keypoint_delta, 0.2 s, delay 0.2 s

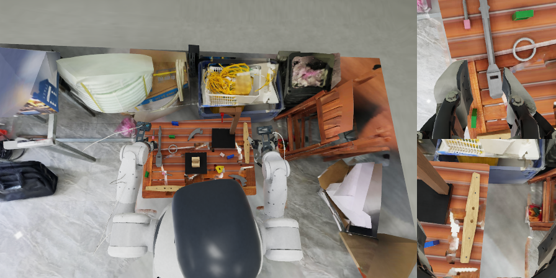R 269 1108 371, -7 57 82, 99 -4 10, 126. L -294 1169 352, 7 87 49, 100 -3 -9, 33. Camera 1325, 0 95 30, 100 0 0

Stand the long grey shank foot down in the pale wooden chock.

L515545510486516474494515467
